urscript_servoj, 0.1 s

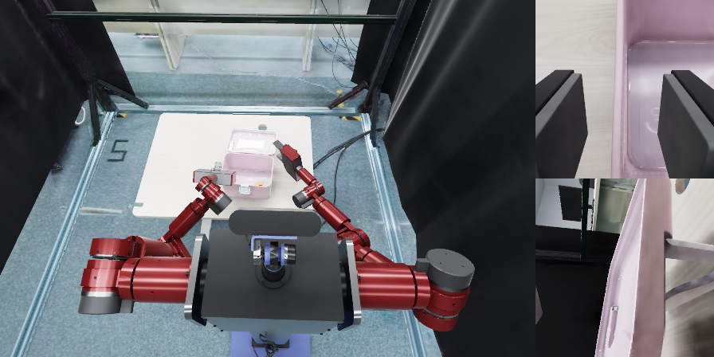R joints 145 -124 82 15 -11 5 -99, 643 -18 124, 80 57 -17, -6 -21 -98, 75. L joints -103 -101 141 -107 25 94 -40, 506 223 134, 64 -5 -77, -7 -100 0, 29. Camera -166 5 1209, 52 2 -85, 3 -100 0
servoj([2.5252, -2.1580, 1.4371, 0.2532, -0.1928, 0.0859, -1.7306]) # right
rq_move(10) # right
servoj([-1.7975, -1.7601, 2.4589, -1.8593, 0.4407, 1.6478, -0.6995]) # left
rq_move(162) # left

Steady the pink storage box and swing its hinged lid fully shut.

servoj([2.5622, -2.1754, 1.5153, 0.2022, -0.1747, 0.1128, -1.7813]) # right
rq_move(22) # right
servoj([-1.7962, -1.7573, 2.4539, -1.8457, 0.4386, 1.6306, -0.7021]) # left
rq_move(178) # left
